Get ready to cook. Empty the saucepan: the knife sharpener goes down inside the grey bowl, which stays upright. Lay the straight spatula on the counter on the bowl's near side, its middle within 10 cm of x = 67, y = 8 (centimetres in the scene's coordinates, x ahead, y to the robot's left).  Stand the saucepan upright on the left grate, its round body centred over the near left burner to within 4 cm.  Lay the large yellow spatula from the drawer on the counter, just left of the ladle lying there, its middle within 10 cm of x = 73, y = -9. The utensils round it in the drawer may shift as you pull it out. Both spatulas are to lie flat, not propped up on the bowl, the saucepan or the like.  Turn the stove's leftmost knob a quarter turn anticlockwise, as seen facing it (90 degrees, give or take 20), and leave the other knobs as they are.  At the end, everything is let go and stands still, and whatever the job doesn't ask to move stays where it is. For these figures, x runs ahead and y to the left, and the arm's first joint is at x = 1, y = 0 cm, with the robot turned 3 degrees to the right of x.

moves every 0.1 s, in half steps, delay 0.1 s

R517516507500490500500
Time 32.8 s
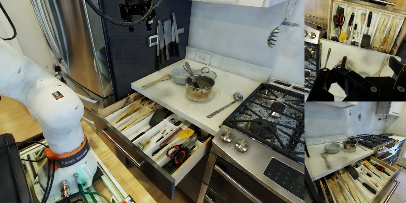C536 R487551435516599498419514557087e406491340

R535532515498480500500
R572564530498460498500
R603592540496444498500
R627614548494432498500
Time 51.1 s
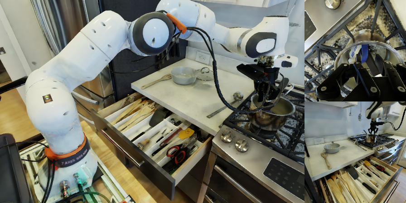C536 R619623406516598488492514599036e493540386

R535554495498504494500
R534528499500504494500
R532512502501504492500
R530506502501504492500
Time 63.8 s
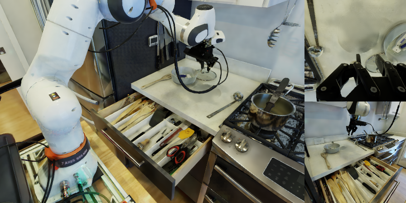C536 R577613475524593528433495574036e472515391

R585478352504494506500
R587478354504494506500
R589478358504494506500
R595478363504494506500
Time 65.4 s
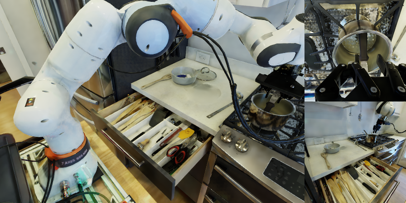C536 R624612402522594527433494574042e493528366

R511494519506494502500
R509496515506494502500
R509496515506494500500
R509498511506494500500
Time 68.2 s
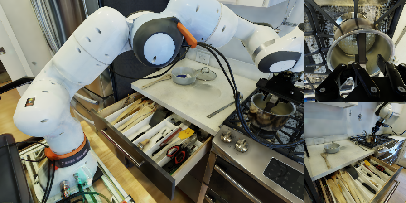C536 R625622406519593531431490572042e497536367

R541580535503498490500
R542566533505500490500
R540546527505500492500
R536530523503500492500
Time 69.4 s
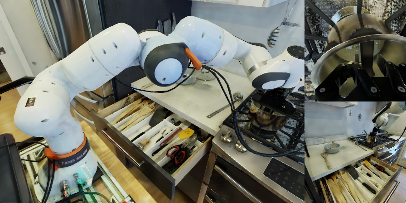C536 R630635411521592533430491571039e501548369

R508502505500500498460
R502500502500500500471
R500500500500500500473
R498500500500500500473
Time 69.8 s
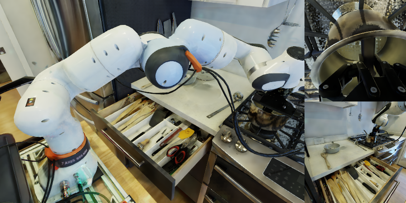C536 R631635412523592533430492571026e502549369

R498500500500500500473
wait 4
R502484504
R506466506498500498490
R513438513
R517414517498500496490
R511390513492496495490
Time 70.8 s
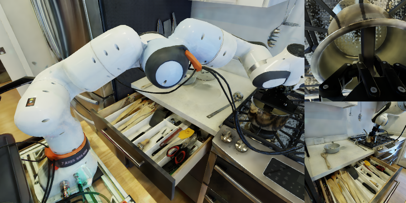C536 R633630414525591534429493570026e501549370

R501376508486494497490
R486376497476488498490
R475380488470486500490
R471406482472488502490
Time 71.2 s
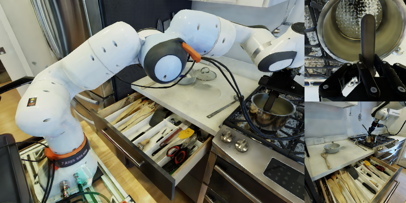C536 R634613418527591531424500565026e500545372

R474430478476492502490
R480460474482498503490
R484480473486500503490
R486492473490502505490
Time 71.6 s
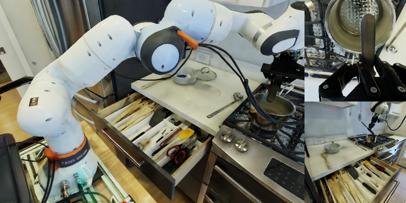C536 R633605418527593526421506562026e498542373

R486494475490502505490
R486494475492502505490
R488492477492502503490
R489492481494502504490
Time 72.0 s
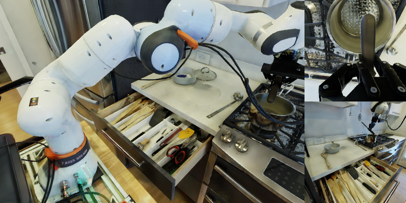C536 R632605416526594524421506561026e498541373

R489490487496502504490
R490494493
R494498500
R496502502
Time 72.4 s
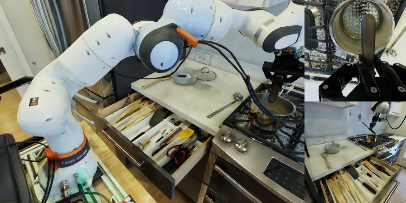C536 R631604415525594522422506562026e498540373

R498504502
R500504500
hold
hold
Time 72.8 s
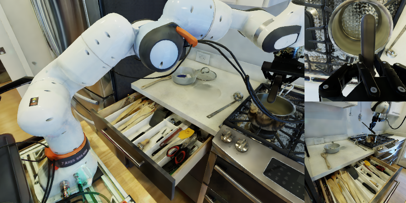C536 R630604415524595522422506562026e498539373

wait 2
R479506508496494500490
R457512517494488502490
R411524535486474505490
R372534548481462509490
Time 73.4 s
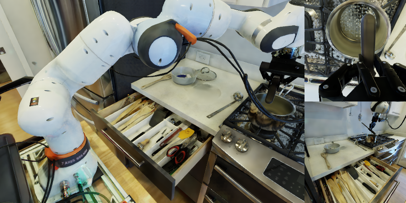C536 R626606416522595520419506559026e495535374

R337540558477454510490
R315544562475448512490
R303546561475446514490
R299546559475444514490
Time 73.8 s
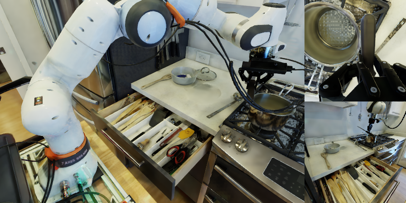C536 R603614427511599510408506538026e486523378

R301546557475444512490
R307544558477444512490
R313546560477444512490
R319546562477444512490
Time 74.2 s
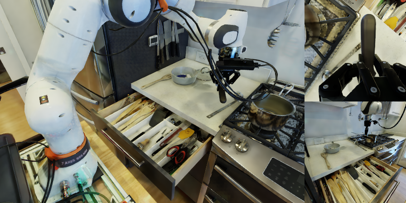C536 R573622436501600497401501512026e476514383

R336562572479446510490
R353574583481450511490
R385588592483458509490
R412596598487464509490
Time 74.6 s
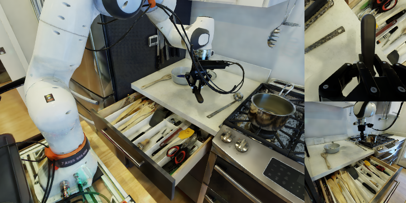C536 R550630446497599486401496490026e470511387

R444598598492476505490
R467596598496486504490
R486590599
R496584602
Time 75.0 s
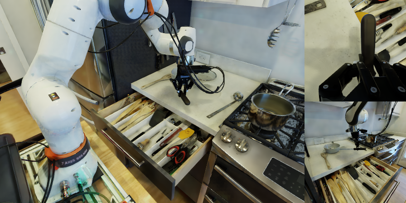C536 R536645458495598479403491477026e470517396

R501576598
R501570592
R506558579
R509546569
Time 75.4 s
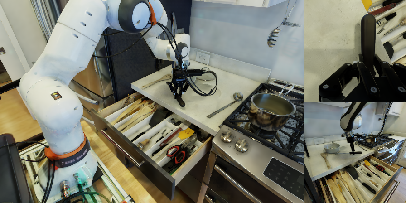C536 R532654467495598479403490476026e472524402

R514530553
R517520543
R517514535
R518510531
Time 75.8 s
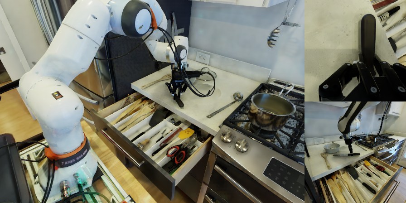C536 R532657470496598479403491476026e473528404

R516510531504502498521
R514512529504502498521
R512512527504500500521
R510508521504500500514
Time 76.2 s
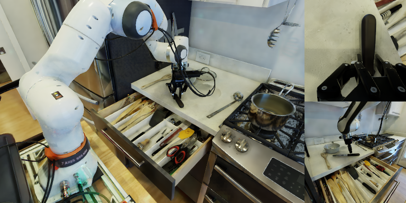C536 R533657472496598480403491477043e473529405

R507504513
R506500504
hold
R500496498
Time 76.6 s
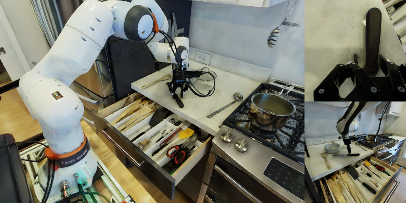C536 R534658474496598481403492477047e474531406

R498498496
R498498496
R496498496
R496498496
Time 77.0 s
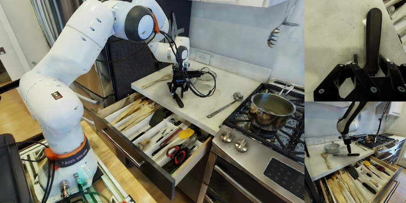C536 R534658474496598481403492477047e474531405

R496498498
R496498496
R496498496
R496498496
R496498496
R496498496
R498498496
R498498496
R498496498
R498496498
R498496498
hold
R500476502
R501456508
R500416500502510498500
R499382492506518496500
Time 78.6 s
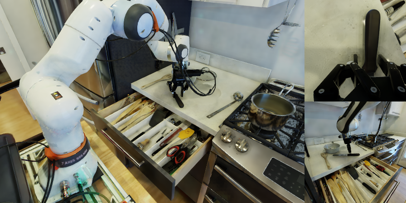C536 R535654474497598482403492477047e473527403

R490400445515546489500
R478430398523570486500
R469470359529586482500
R464494337534594480500
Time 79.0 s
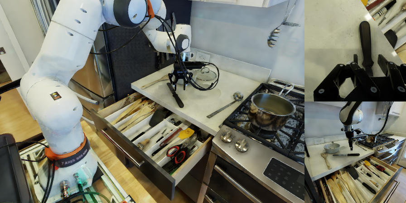C536 R536641465501600490400501501047e468515395

R459506328536598479500
R457508330536598477500
R456522334534596476495
R460536341534592478495
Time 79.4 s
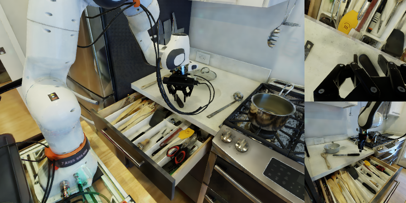C536 R533644443510599503410508542047e461504384

R466554363529576482489
R477570386525562486493
R488570419517546489490
R502572442513534491495
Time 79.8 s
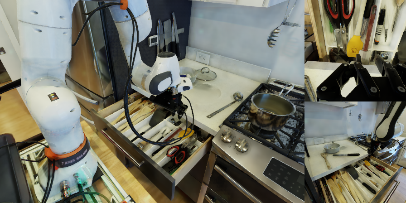C536 R526654419521597511432507573034e460501380

R515560465509524493494
R522552478506518494500
R525536490504514496500
R524522500504510496500
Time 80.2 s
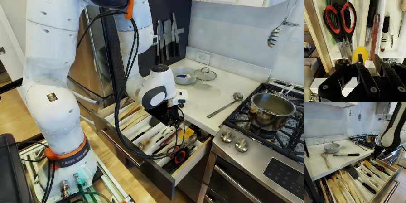C536 R524661414524596512438506578028e464504381

R523512508502508496500
R523508510502508498500
R523508510502508498500
R523508510502506498500
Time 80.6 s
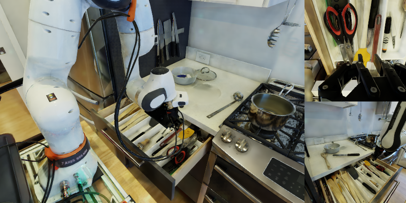C536 R525661413524596512439506579028e465505382

R521508510502506498500
R517508509
R512508505
R506506502
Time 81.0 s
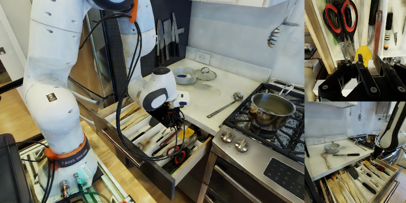C536 R527662414525596512441505581028e466506383

hold
hold
R498496500
R498496500
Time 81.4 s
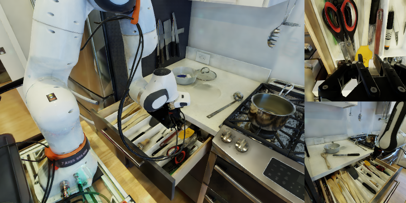C536 R528663415525596512441505581028e467507383

R498496500
R498496498
R498496498
R498496498
R498496498
R498496498
R498496498
R498496498
R498496498
R498496498
R498496498
R496498498
R496500498
R496500498
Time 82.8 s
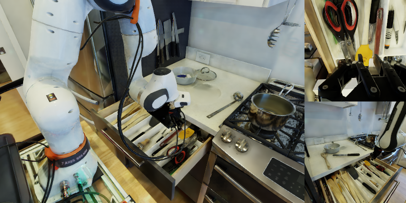C536 R528662415525596512442505581028e467507383

hold
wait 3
R498522500
R498542500
R500574500
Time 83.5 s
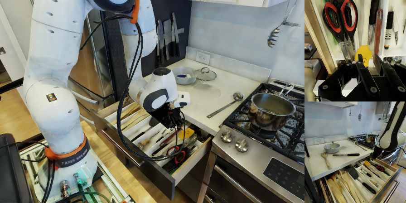C536 R527662414525596512442505581028e467507383

R502600500
R508618503
R514626507
R517620509500502498500
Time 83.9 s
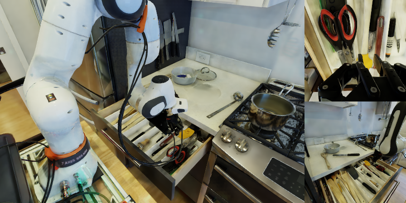C536 R525674413524596511441505581028e474515388

R519608511
R519586511
R519568511
R517548509502504496500
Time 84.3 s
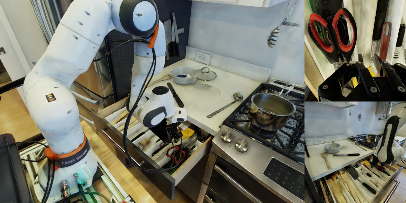C536 R525686413524597511441505580028e480525392

R515532509502504496500
R514524507
R514518507
R512518505
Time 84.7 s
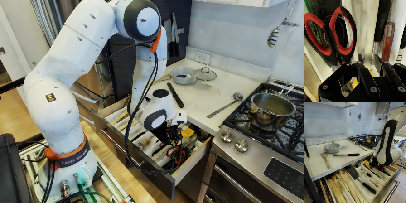C536 R526687414524596511441505581028e482528394

R512518505
R508518505502502498471
R506514502500502498471
R504508502500500498474
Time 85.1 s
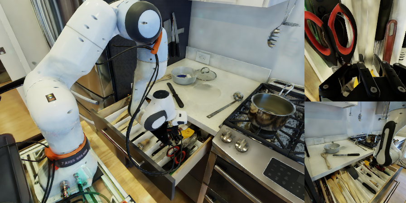C536 R527689414525596512442505582018e482529394

R502504500500500500482
R502504500500500500482
R502504500500500500482
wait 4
R502482500491500511490
R502462502484500521490
